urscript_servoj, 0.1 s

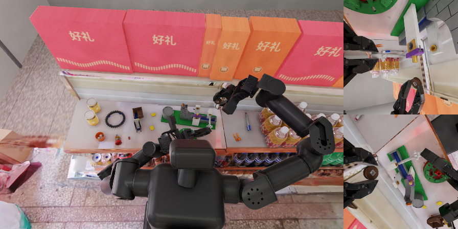R joints -120 -62 103 -105 -8 -20 69, 487 -169 202, 31 32 -89, 39 82 43, 36. L joints -10 31 -41 -134 116 11 36, 350 -126 104, 42 -88 -22, -3 -25 97, 16. Camera -167 46 1088, 53 3 -85, 8 -100 1
servoj([-2.0938, -1.0800, 1.7892, -1.8381, -0.1338, -0.3403, 1.1977]) # right
rq_move(165) # right
servoj([-0.1818, 0.5459, -0.7083, -2.3459, 2.0252, 0.1951, 0.6221]) # left
rq_move(216) # left

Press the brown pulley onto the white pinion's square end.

servoj([-2.0823, -1.0664, 1.8078, -1.8491, -0.0677, -0.3302, 1.1676]) # right
rq_move(192) # right
rq_move(255) # left
